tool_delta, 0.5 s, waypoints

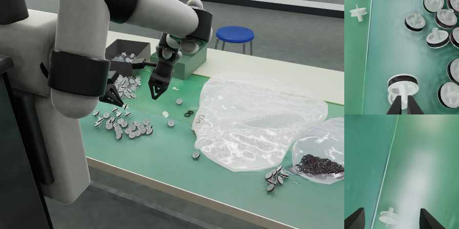R -56 608 1050, -28 96 7, 22 -1 98, 40. L -182 629 1017, 73 67 -11, -40 29 -87, 4. Camera 692, 0 55 83, 100 0 0

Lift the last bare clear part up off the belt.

R474503518510460511501 L497511522492479509496
